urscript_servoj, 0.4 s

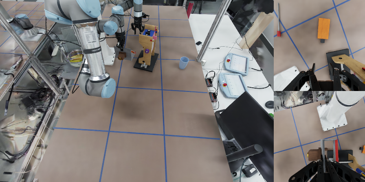R joints 21 -69 142 -118 105 -91, 241 -207 266, 0 4 -100, 27 96 4, 7. L joints -30 -118 -117 -83 -112 -135, 352 140 183, 0 -12 -99, 90 -43 6, 56. Camera 414 -1141 1008, -3 58 -82, 100 6 0
servoj([0.3668, -1.2063, 2.4867, -2.0656, 1.8276, -1.5883]) # right
rq_move(234) # right
servoj([-0.5270, -2.0651, -2.0490, -1.4570, -1.9598, -2.3558]) # left
rq_move(93) # left

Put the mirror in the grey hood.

rq_move(255) # right
servoj([-0.4794, -2.1458, -1.8441, -1.3062, -1.7018, -2.2182]) # left
rq_move(94) # left
